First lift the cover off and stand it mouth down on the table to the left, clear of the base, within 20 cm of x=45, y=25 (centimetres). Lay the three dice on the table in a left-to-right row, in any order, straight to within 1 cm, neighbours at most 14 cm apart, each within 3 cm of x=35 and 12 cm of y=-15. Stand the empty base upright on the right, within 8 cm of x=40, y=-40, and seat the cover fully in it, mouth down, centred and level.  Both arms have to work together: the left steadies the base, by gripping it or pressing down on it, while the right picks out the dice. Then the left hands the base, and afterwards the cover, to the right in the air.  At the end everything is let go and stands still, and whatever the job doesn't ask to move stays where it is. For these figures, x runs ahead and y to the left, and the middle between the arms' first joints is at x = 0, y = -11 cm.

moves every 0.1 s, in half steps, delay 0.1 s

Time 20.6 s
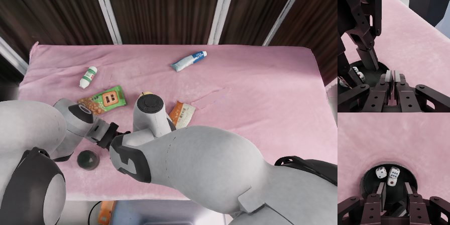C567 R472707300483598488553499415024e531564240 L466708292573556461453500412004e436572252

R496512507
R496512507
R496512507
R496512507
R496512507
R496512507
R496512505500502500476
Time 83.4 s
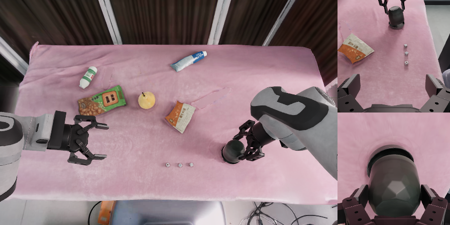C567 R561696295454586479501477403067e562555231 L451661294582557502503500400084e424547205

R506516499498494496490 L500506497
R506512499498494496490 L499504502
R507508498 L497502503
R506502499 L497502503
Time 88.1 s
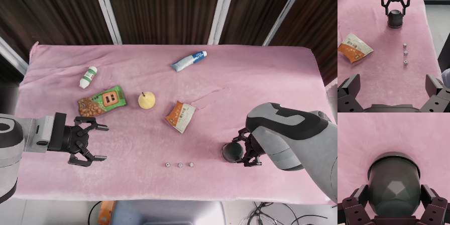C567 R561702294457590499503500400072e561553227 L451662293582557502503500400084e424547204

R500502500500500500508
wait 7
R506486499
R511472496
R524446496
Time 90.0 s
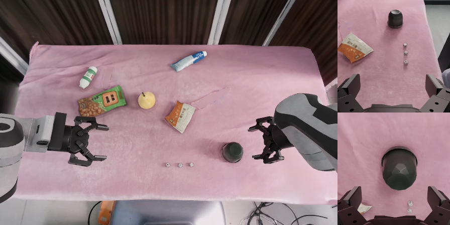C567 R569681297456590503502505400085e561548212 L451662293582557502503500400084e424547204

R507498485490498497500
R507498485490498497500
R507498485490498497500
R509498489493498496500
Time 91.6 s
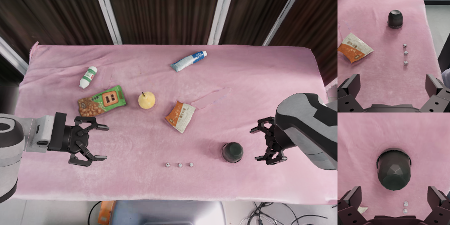C567 R570681295457591499503500400085e561548211 L451662293582557502503500400084e424547204

hold
hold
hold
hold
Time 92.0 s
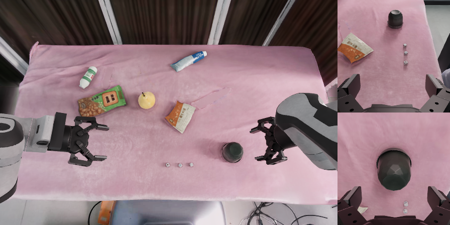C567 R570681295457591499503500400085e561548211 L451662293582557502503500400084e424547204

hold
hold
hold
hold
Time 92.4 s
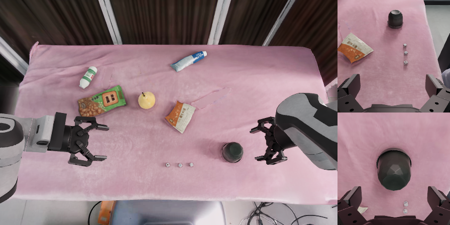C567 R570681295457591499503500400085e561548211 L451662293582557502503500400084e424547204

done
